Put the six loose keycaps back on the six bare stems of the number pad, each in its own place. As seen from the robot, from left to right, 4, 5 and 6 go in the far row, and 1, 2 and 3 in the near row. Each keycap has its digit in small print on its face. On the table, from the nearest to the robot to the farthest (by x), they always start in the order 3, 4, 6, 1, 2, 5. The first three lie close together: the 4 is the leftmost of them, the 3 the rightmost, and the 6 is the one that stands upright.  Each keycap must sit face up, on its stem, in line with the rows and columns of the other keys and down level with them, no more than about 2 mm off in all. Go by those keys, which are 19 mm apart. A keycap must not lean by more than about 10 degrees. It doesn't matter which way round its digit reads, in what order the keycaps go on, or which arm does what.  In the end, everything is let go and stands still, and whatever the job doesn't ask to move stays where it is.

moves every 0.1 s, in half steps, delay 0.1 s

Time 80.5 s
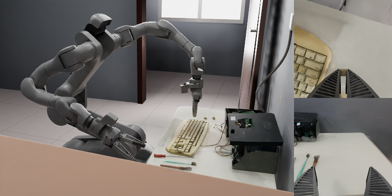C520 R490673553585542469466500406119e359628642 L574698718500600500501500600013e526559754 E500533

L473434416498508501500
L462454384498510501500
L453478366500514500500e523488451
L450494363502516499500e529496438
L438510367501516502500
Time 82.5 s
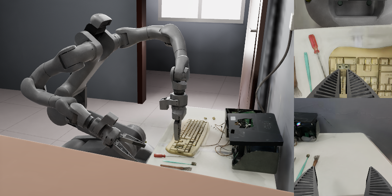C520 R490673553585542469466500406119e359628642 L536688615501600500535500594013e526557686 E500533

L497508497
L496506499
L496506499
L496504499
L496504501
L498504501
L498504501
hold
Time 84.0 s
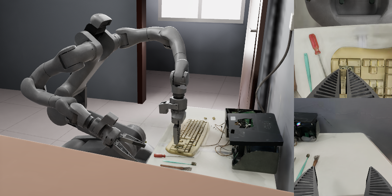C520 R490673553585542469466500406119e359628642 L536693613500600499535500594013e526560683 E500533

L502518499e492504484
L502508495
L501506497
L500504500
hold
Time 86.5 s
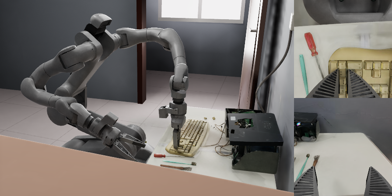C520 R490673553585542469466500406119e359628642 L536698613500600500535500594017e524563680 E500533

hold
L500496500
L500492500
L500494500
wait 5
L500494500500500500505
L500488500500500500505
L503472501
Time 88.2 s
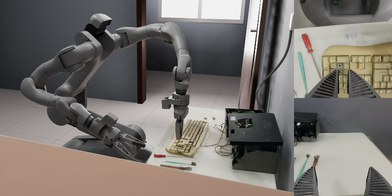C520 R490673553585542469466500406119e359628642 L541688621500600500539500592020e527555688 E500533

L584492618500520500500
L582496619500522500500
L581498622501524502500
L585498620501524502500
L584500625501526502500e517522577
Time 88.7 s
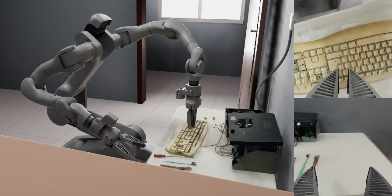C520 R490673553585542469466500406119e359628642 L561686649501600500557500582020e532553706 E500533

L580504624501526502500e517528575
L573512631501524504500
L571510630501524504500
L570510632501524504500
L574510639501524504500
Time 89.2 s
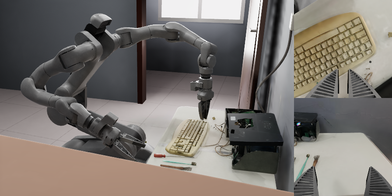C520 R490673553585542469466500406119e359628642 L582686676502600499575499566020e535558721 E500533

L583506644501524504500e495484515
L588502647501524504500e496484501
L594492629500524500500
L584496614500520500500
L559514574499512498500
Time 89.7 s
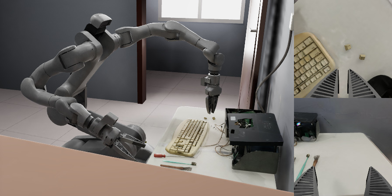C520 R490673553585542469466500406119e359628642 L599688706499600500585501553020e535558725 E500533

L541532549
L518542532
L506542517
L498532507
L499522504
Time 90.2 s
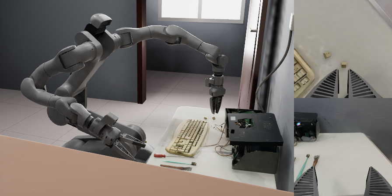C520 R490673553585542469466500406119e359628642 L607695715500600499587500550020e536565723 E500533

L501512502
L501508502
L500504500
hold
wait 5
L499516504500502500479
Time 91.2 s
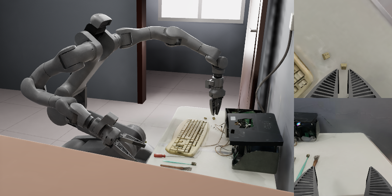C520 R490673553585542469466500406119e359628642 L607697715500600500587500550020e537567723 E500533

L496530508500504500479
L496530508500502500494
L498522505
L501510502
L500504500
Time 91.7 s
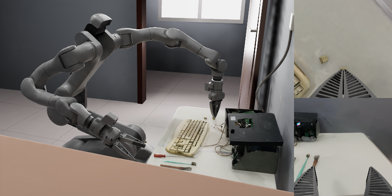C520 R490673553585542469466500406119e359628642 L606701716500600500587500549000e537569723 E500533

L499502503
L496504506
L493504509
L493504509
L491504512e501496502
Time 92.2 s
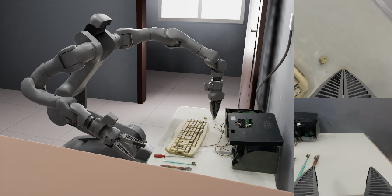C520 R490673553585542469466500406119e359628642 L606702717501600499588500548000e537569724 E500533

L491504512
L496496501
L497488497
L497490499
L499496503
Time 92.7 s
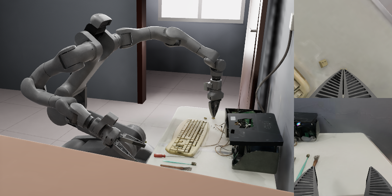C520 R490673553585542469466500406119e359628642 L605701718501600500588500548000e537568724 E500533

hold
hold
hold
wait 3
L501500497501500502529
L502500495501500502529
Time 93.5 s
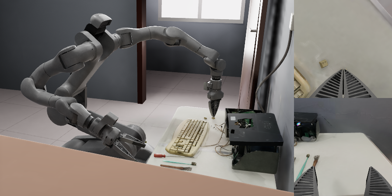C520 R490673553585542469466500406119e359628642 L605701719500600500587500549004e537568725 E500533

L503508497502502499521
L499516498
L497516499
L497514497
L499508496
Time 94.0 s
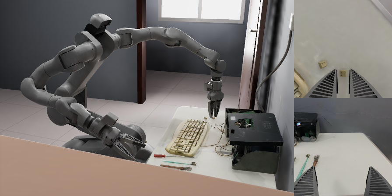C520 R490673553585542469466500406119e359628642 L605702719500600500588500548027e537569723 E500533

L501504496
L501502496
L501502496
L501502496
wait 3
L500502500498500501494
L500502500498500501494
L501502502500498500488
L501500502500498500489
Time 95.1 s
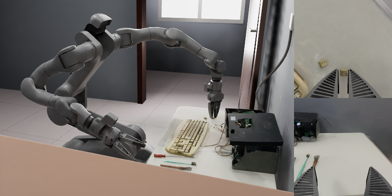C520 R490673553585542469466500406119e359628642 L605703718500600500588500548019e537570723 E500533

L499500503500500500491
L501500502500500500495
hold
hold
L500500500500500500504
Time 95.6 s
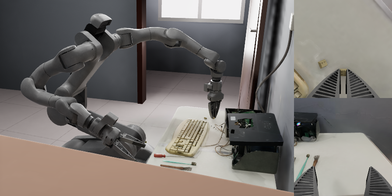C520 R490673553585542469466500406119e359628642 L605703718500600500588500548012e537569724 E500533

hold
L500482500
L500464500
L491438486500498500500
L483422472502494499500
L461432433500488500500
L443450404500484500500
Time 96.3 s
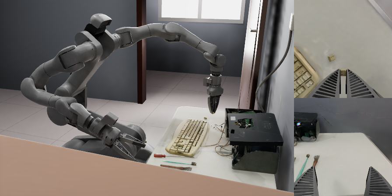C520 R490673553585542469466500406119e359628642 L602692713500600500586500551012e535561726 E500533

L428474392501480502500
L424492392503478501500
L417504394503476503500
L413510396503474503500e501494455
L414508389503472503500e497484439
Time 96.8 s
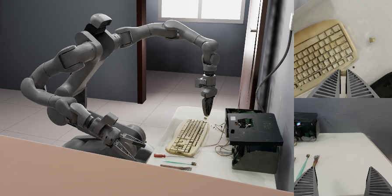C520 R490673553585542469466500406119e359628642 L586686686500600499574501567012e534555723 E500533

L422498369501468497500e494478430
L421494359503466497500e491480429
L414496359504466499500e488484426
L414498363504468499500e488490426
L422500375503474497500
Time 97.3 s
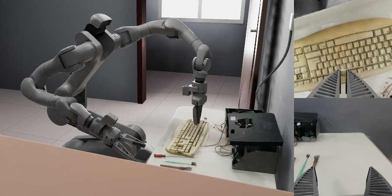C520 R490673553585542469466500406119e359628642 L566687656499600499554501584012e533553709 E500533

L430500385501478497500
L432502391500482500500
L437506404500486500500
L443508414502488499500
L453508430502492499500
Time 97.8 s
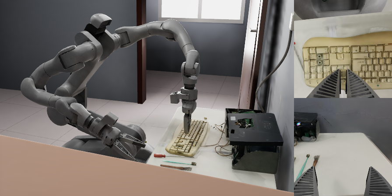C520 R490673553585542469466500406119e359628642 L550686628500600499538500592012e529553693 E500533

L461508440e487520460
L469510456
L476512468
L486512484
L493512492
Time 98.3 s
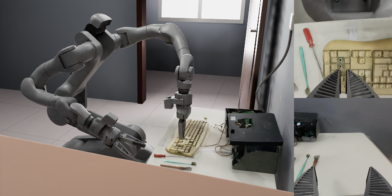C520 R490673553585542469466500406119e359628642 L542688617501600500536500593012e526556685 E500533

L497510497
L497506499
hold
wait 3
L499514498
L499524498
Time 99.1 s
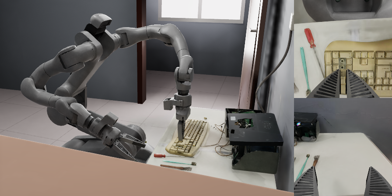C520 R490673553585542469466500406119e359628642 L541689616500600500536500593012e525558683 E500533

L501528497
L502528499
L502524499
L502520499
L502516499
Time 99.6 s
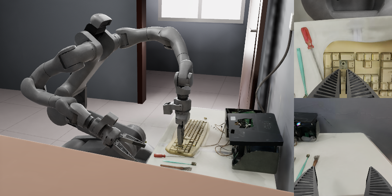C520 R490673553585542469466500406119e359628642 L541695615500600500536500593012e525561682 E500533

L503512501
L503508501
L503504501
L503502501
L503502503
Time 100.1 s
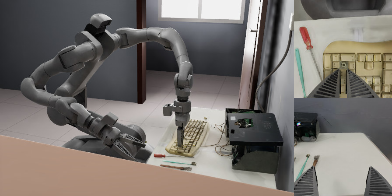C520 R490673553585542469466500406119e359628642 L541697615500600500536500593012e525563681 E500533

L503502503
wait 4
L502502499
L502504499
L500504500
L499506498
L499506498
L500506500
L500502500
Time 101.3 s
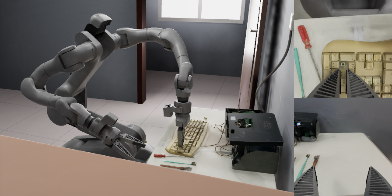C520 R490673553585542469466500406119e359628642 L541698615500600500536500593012e525563681 E500533

hold
hold
L500502500500500500514
hold
hold
L500502500500500500496
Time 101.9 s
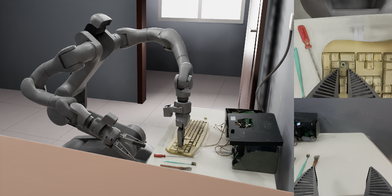C520 R490673553585542469466500406119e359628642 L541698615500600500536500593017e525563681 E500533

hold
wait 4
L500496500
L500492500
L500492500
L500494500
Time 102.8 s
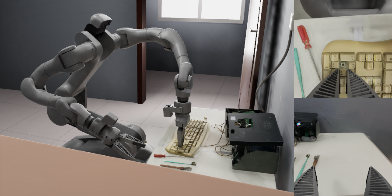C520 R490673553585542469466500406119e359628642 L541698615501600500536500593014e525563681 E500533

L499496498
L499496498
L499496498
L499496498
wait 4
L500494500500500500508
L500488500500500500508
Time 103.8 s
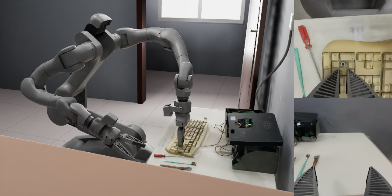C520 R490673553585542469466500406119e359628642 L541697615501600500536500593015e525562681 E500533

L501472504500500500506
L505460507
L523458539500492500500
L537462572500486500500
L558476606500472500500
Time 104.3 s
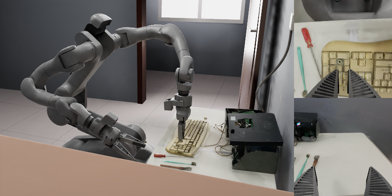C520 R490673553585542469466500406119e359628642 L543689620500600500533500594021e527557687 E500533

L567484620498464501500
L571492630498456501500
L571494630500450500500
L572496631499446498500
L572496631499444498500
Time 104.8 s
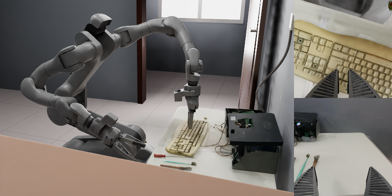C520 R490673553585542469466500406119e359628642 L559687651500600501499499600021e532550711 E500533

L569496630497442499500e500504611
L569498630497442499500e494512605
L567502635500444500500
L568500633500446500500
L571498629500450500500
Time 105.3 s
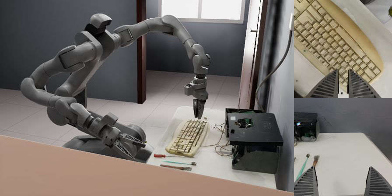C520 R490673553585542469466500406119e359628642 L575687683500600500452500588021e531550735 E500533

L569500630500454500500
L562506616499462498500
L553512604499470498500
L540524581498482501500
L529536566499488503500
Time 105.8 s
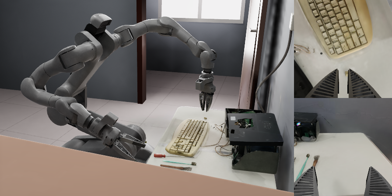C520 R490673553585542469466500406119e359628642 L591687711501600500426501568021e528554746 E500533

L513544540501494502500
L505544519
L500534506
L499524503
L500514500
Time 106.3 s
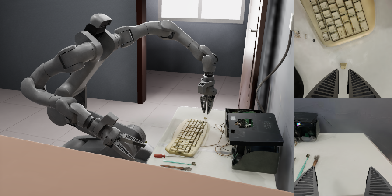C520 R490673553585542469466500406119e359628642 L594695718500600500423500564021e530559746 E500533

L501508502
L501504502
hold
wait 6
L499518498500502500479
L499532498500504500479
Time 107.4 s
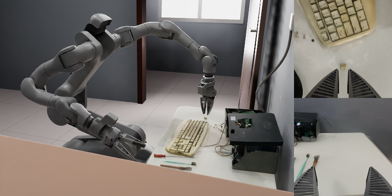C520 R490673553585542469466500406119e359628642 L594697718500600500424500565014e531560745 E500533

L496532499501502502494
L497522499
L499510498
L499504496
L496504495
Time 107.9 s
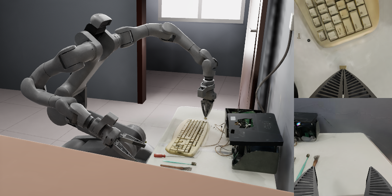C520 R490673553585542469466500406119e359628642 L594702718500600500425500566000e532563743 E500533

L493504492
L490504489
L489504487
L490504489
L492502495
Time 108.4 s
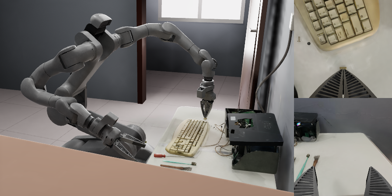C520 R490673553585542469466500406119e359628642 L593702717500600500425500566000e532563743 E500533

L493496494
L494490496
L497490499
L498494501
L498498501
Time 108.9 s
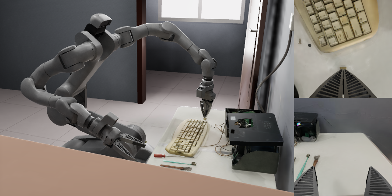C520 R490673553585542469466500406119e359628642 L592701716500600500425500566000e531562744 E500533

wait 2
L501500502500500500529
L501500504500500500529
L501506504500500500521
L503514501
L503516501
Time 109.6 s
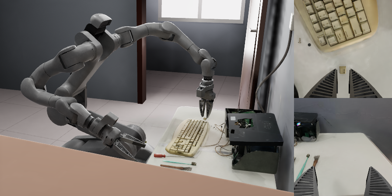C520 R490673553585542469466500406119e359628642 L592701717500600500425500566027e531562744 E500533

L499514498
L499506498
L501504497
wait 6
L500500500500500500494
L500500500500500500494
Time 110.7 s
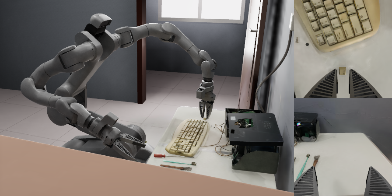C520 R490673553585542469466500406119e359628642 L592703717500600500425500566026e532563743 E500533

L500500500500500500488
L500500500500500500489
L500500500500500500490
L500500500500500500495
hold
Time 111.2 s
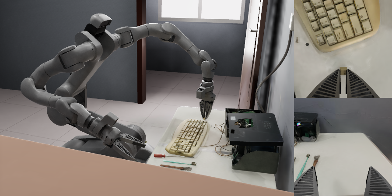C520 R490673553585542469466500406119e359628642 L592703717500600500425500566013e532563744 E500533

hold
L500500500500500500504
hold
L500482500
L500462500
L492436484500506500500
L483422466500512500500
L464434424499524498500
